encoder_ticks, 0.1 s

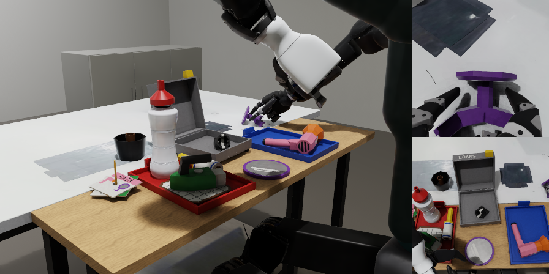R joints -73 -41 112 31 88 5 -32, 628 -283 23, 57 46 -69, 65 -76 3, 51, tips 21 61 204, 18 130 202, 3 69 135, -20 76 137, -43 84 138. L joints -115 49 -123 -34 112 5 45, 229 60 198, 24 -63 -74, -95 1 -32, 59, tips 5 75 186, 9 154 181, 20 97 133, 42 104 129, 65 111 125. Camera -164 746 349, 67 -68 -29, -72 -70 0
1217,1576,3324,2400,3051,2103,1682,51,21,61,204,18,130,202,3,69,135,-20,76,137,-43,84,138,735,2610,647,1658,3318,2101,2561,59,5,75,186,9,154,181,20,97,133,42,104,129,65,111,125

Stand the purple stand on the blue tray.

1218,1577,3323,2399,3050,2099,1680,58,21,62,204,18,130,202,3,69,135,-20,76,137,-43,84,138,735,2610,647,1658,3318,2101,2561,62,5,76,186,9,154,181,20,97,133,42,104,129,65,111,125
